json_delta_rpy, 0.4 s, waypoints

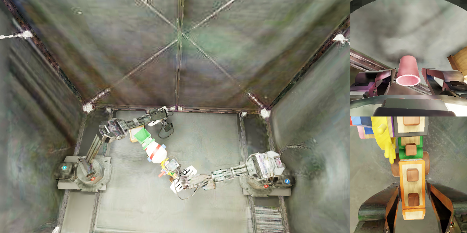R -30 -24 111, 23 20 -95, 71 -70 2, 31. L 374 156 29, 34 36 -87, -71 70 1, 51. Camera -219 11 1244, 44 0 -90, 3 -100 2

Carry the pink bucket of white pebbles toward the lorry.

{"right": {"position": {"x": 0.1, "y": 0.1, "z": 0.1}, "grip": 0.00}, "left": {"position": {"x": 0.0, "y": 0.8, "z": -0.5}, "rotation": {"roll": 0.1, "pitch": 0.0, "yaw": 0.0}, "grip": 0.22}}
